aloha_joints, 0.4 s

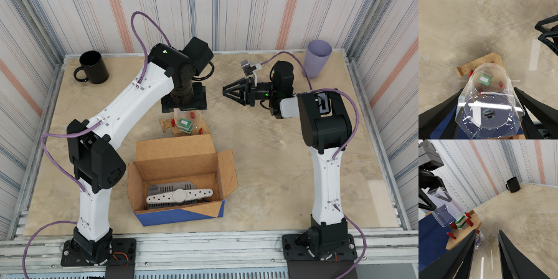R joints 10 135 78 49 -79 23, 465 -64 132, 4 100 -2, 86 -4 -50, 33. L joints -38 116 120 -82 -7 -39, 352 57 208, 25 -2 -97, 4 -100 3, 71. Camera -169 -2 936, 50 0 -87, -2 -100 -1
[-0.667, 2.017, 2.100, -1.425, -0.123, -0.686, 0.78, 0.173, 2.348, 1.363, 0.860, -1.373, 0.404, 0.37]

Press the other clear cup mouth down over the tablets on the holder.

[-0.670, 2.020, 2.086, -1.461, -0.147, -0.677, 0.55, 0.173, 2.348, 1.363, 0.860, -1.373, 0.404, 0.37]
